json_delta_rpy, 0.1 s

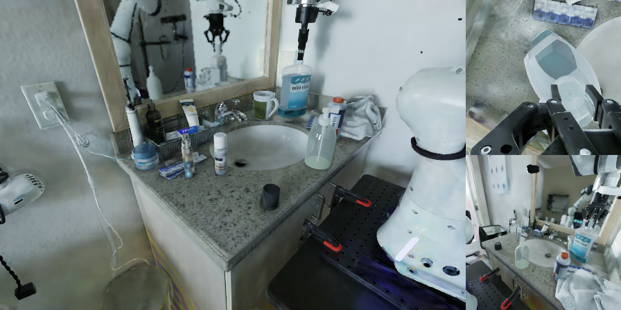R 538 -344 264, 1 0 -100, -48 88 -1, 32. Camera 49 535 379, 61 -61 -50, -71 -70 -1

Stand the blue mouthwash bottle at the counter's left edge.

{"arm": {"position": {"x": -0.4, "y": 0.0, "z": -0.3}, "grip": 0.00}}
